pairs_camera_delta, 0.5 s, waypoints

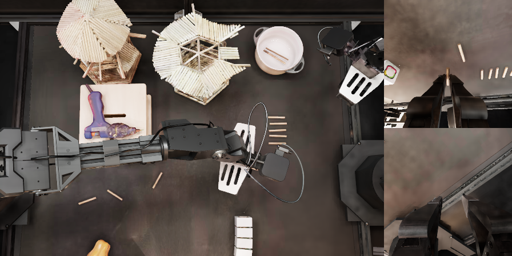R 358 -94 793, 1 18 98, 64 -76 13, 25. L 133 91 817, 45 30 84, 30 -94 17, 3. Camera 871, 1 -16 -99

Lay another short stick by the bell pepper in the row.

R: position x=+0 y=+0 z=+0 rotation rx=-0.1 ry=+0.0 rz=+0.1 grip=+1 | L: position x=+57 y=-31 z=+8 rotation rx=+0.6 ry=+1.5 rz=-15.0 grip=-3
